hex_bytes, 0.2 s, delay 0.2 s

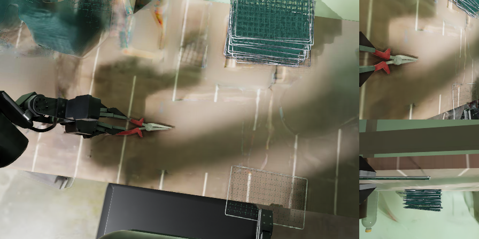R 200 887 -86, 17 18 97, 4 -98 17, 11. L -146 868 133, 71 71 -4, -6 0 -100, 20. Camera 907, 0 99 16, 100 0 0

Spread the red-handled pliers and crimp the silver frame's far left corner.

8018897E5803807804FFF7AA8028397F380C7F7ED7
